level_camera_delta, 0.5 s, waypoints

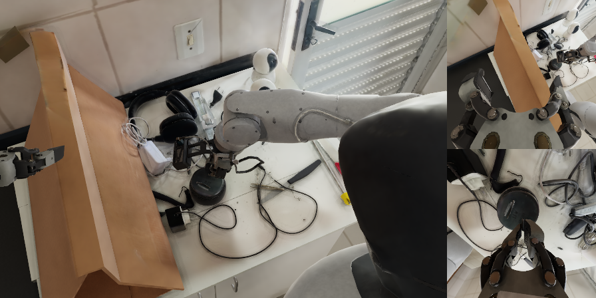R -23 883 509, -25 97 0, -1 0 100, 4. L -332 541 361, 3 61 79, 100 1 -4, 121. Camera 956, 0 83 55, 100 0 0

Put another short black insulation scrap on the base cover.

R489507504500504500496
